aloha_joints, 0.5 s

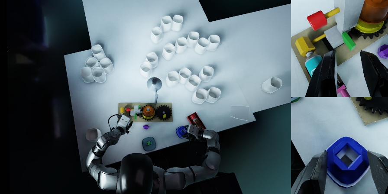R joints -23 -67 41 40 45 -29 68, 240 -251 50, 27 71 -65, 94 -34 1, 49. L joints -27 41 -11 -34 -64 72 22, 299 76 95, 65 -42 -64, -54 -84 0, 30. Camera 77 -22 1150, 33 0 -94, -1 -100 0
[-0.465, 0.723, -0.191, -0.589, -1.115, 1.256, 0.387, 0.38, -0.396, -1.176, 0.709, 0.691, 0.791, -0.509, 1.181, 0.62]

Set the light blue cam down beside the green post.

[-0.465, 0.723, -0.191, -0.589, -1.115, 1.256, 0.387, 0.38, -0.368, -1.254, 0.692, 0.636, 0.844, -0.495, 1.208, 0.65]
